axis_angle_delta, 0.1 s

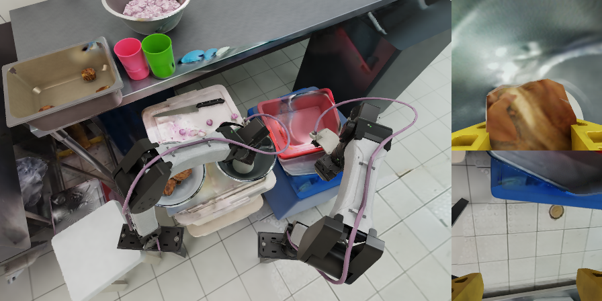R 211 -330 182, 15 -13 -98, 56 -80 19, 60. L 297 -63 84, 43 -13 -89, -36 -93 -3, 40. Camera -100 -28 840, 46 3 -88, 6 -100 0

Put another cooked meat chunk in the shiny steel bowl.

right position: 0.0 0.0 0.0; gripper: 6.0
left position: 0.7 -1.1 -2.1; rotation: -0.61 -0.76 0.22 4.3; gripper: 0.0
